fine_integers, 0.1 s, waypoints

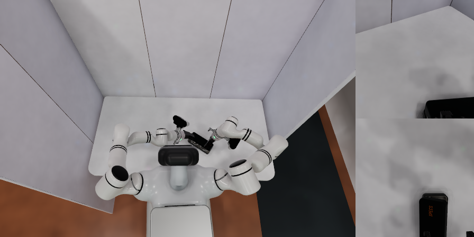R 296 -191 141, 17 17 -97, -78 62 -3, 60. L 373 -103 77, 33 -54 -77, -69 -70 19, 0. Camera -183 6 1336, 48 -2 -88, -5 -100 -1
29574,-19107,14068,-12752,26197,1117,5952,37276,-10339,7658,24575,-9124,7376,0

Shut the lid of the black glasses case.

29635,-19605,14341,-12541,26074,1555,6380,36312,-9113,8073,24618,-9096,7463,0
